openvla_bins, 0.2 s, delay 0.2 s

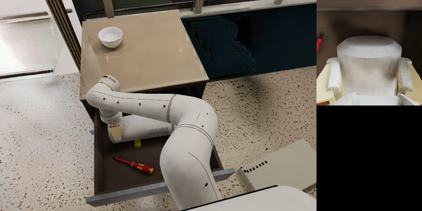R -196 107 901, -2 57 82, -18 -81 56, 107. Camera 669, 0 -57 -82

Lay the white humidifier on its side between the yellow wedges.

127 129 130 128 131 126 102
